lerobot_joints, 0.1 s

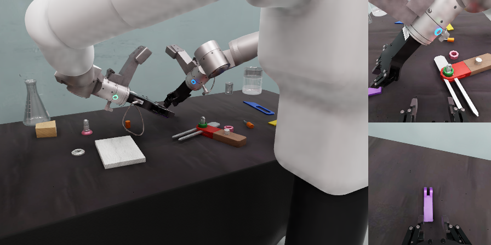R joints 75 12 -104 -64 108 14 -38, 647 -2 51, 71 19 -68, 25 -97 0, 33. L joints -69 32 101 -45 -63 -18 -63, 523 71 68, 0 -88 -47, -100 0 0, 53. Camera -321 454 366, 83 -44 -34, -46 -89 0
{"right_j1.pos": 75.0, "right_j2.pos": 12.2, "right_j3.pos": -104.0, "right_j4.pos": -63.7, "right_j5.pos": 107.6, "right_j6.pos": 14.3, "right_j7.pos": -38.0, "right_grip.pos": 45, "left_j1.pos": -68.8, "left_j2.pos": 31.6, "left_j3.pos": 100.7, "left_j4.pos": -45.2, "left_j5.pos": -62.6, "left_j6.pos": -17.9, "left_j7.pos": -63.4, "left_grip.pos": 74}

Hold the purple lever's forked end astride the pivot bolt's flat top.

{"right_j1.pos": 72.9, "right_j2.pos": 10.4, "right_j3.pos": -101.8, "right_j4.pos": -61.3, "right_j5.pos": 106.0, "right_j6.pos": 15.5, "right_j7.pos": -38.9, "right_grip.pos": 44, "left_j1.pos": -68.8, "left_j2.pos": 31.6, "left_j3.pos": 100.7, "left_j4.pos": -45.2, "left_j5.pos": -62.6, "left_j6.pos": -17.9, "left_j7.pos": -63.4, "left_grip.pos": 76}
